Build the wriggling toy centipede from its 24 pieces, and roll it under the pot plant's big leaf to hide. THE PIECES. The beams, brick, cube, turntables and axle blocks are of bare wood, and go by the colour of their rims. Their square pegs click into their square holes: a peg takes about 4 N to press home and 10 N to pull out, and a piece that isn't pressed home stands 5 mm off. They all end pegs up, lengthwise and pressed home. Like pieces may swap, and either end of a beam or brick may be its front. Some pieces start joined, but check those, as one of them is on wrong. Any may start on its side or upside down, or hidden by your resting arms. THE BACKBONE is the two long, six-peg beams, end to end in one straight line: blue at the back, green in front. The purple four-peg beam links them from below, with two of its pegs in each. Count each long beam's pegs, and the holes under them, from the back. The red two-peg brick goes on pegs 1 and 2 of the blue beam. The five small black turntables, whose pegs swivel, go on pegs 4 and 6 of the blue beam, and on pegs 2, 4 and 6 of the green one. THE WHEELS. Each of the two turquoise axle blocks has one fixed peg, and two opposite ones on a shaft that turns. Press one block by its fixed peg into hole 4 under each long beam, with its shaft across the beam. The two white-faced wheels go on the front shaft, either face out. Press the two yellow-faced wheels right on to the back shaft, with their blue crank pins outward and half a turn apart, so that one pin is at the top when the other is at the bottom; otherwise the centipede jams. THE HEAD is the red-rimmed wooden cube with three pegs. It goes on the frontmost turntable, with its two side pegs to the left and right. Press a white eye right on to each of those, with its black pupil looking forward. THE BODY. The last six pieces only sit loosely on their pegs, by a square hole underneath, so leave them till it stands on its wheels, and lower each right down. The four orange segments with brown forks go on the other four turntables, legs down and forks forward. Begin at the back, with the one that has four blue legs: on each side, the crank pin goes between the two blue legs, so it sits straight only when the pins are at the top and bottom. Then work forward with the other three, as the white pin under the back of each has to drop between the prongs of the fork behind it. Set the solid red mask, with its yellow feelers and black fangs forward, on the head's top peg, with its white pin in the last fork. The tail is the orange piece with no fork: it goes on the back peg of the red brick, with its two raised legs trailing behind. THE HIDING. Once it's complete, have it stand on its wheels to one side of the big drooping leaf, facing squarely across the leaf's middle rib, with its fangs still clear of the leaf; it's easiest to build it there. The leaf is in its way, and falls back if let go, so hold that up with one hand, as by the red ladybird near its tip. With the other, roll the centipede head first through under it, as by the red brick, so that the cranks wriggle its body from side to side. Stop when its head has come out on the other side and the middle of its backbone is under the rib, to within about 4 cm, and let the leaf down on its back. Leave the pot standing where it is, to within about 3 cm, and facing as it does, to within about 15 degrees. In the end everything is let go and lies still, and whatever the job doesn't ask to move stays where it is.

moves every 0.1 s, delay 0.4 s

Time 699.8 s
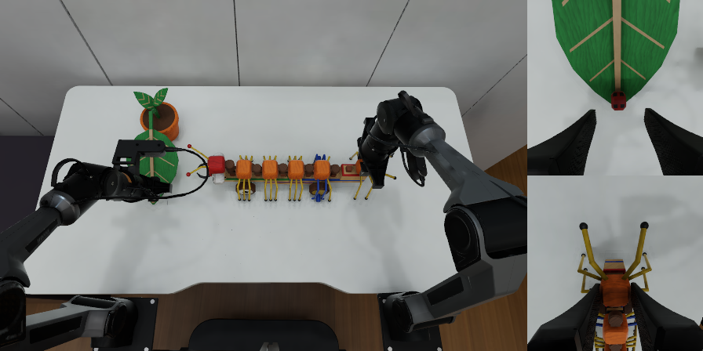C567 R563684332500600500497500400035 L431688315499598522600502496055

R500503500
R500503499
R500504499
R500505499
R500507498499500501490
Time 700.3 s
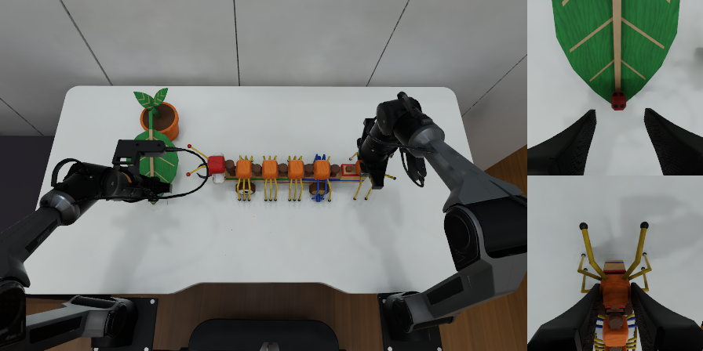C567 R563684332500600500497500400035 L431688315499598522600502496055

R500506499
R500505498
R500503498
R500503498
R500503498
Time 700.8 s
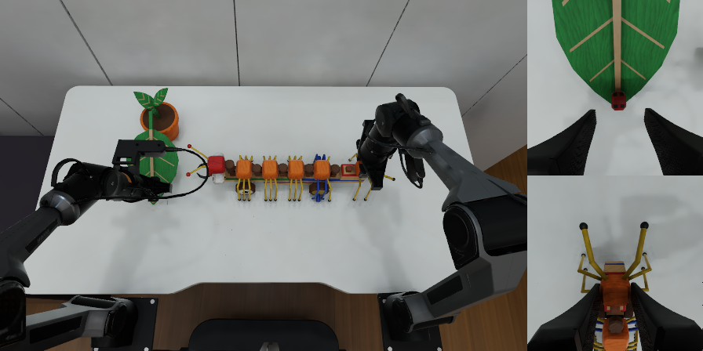C567 R563687332500600500498500400035 L431688315499598522600502496055

R500502498
R500501498
R500500499
hold
hold
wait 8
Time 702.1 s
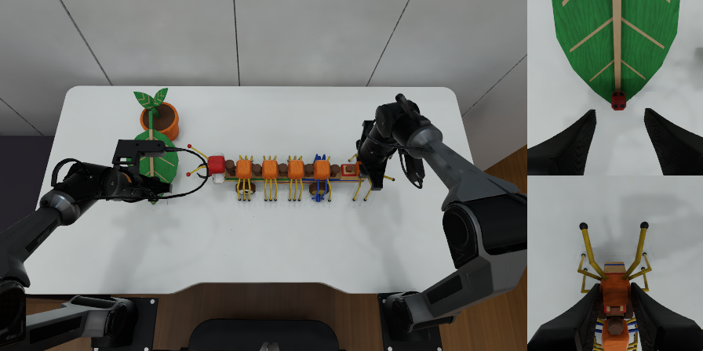C567 R563687332499600500498500400035 L431688315499598522600502496055

R500500500501500500516
R500500500501500500516
R500500500500500500514
hold
hold
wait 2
